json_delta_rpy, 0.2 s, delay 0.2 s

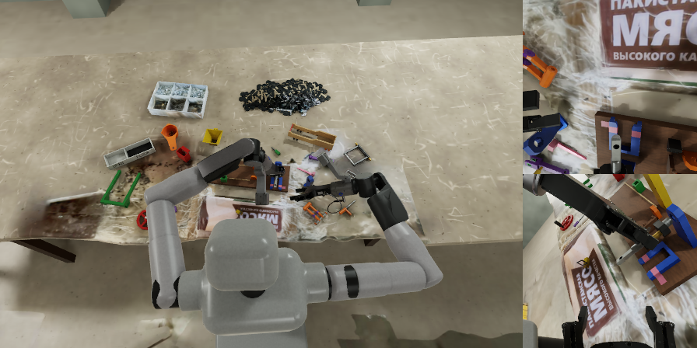R 358 -169 89, 10 88 -46, 66 -40 -63, 70. L 452 -102 85, 19 -35 -92, 17 93 -33, 32. Camera -122 -22 1145, 48 -1 -88, -5 -100 -1

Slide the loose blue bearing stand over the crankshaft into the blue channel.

{"left": {"position": {"x": 1.5, "y": 0.7, "z": 0.0}, "grip": 0.00}}
